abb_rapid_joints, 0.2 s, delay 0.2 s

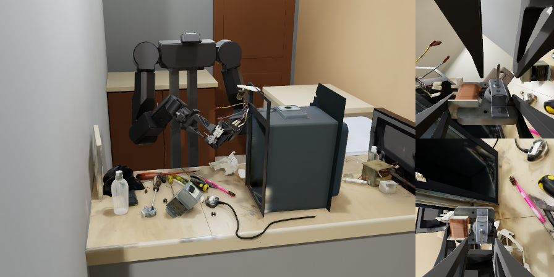R joints -16 5 31 -123 -50 -58 55, 410 -13 206, 64 59 -50, -4 -62 -79, 33. L joints 4 -14 -35 99 -44 15 -2, 426 32 191, 86 -43 27, -6 -61 -79, 72. Camera 2112 -418 816, -91 22 -34, 24 97 0
T_ROB_R: MoveAbsJ [-15.8,5.1,30.6,-122.6,-50.0,-58.2,55.1], vmax, fine, tool0;
T_ROB_R: g_MoveTo 32.8;
T_ROB_L: MoveAbsJ [3.9,-13.8,-35.5,99.3,-43.5,14.8,-1.7], vmax, fine, tool0;
T_ROB_L: g_MoveTo 71.8;

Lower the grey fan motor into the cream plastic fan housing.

T_ROB_R: MoveAbsJ [-15.9,4.6,30.6,-122.0,-49.9,-58.3,54.5], vmax, fine, tool0;
T_ROB_R: g_MoveTo 34.1;
T_ROB_L: g_MoveTo 30.7;
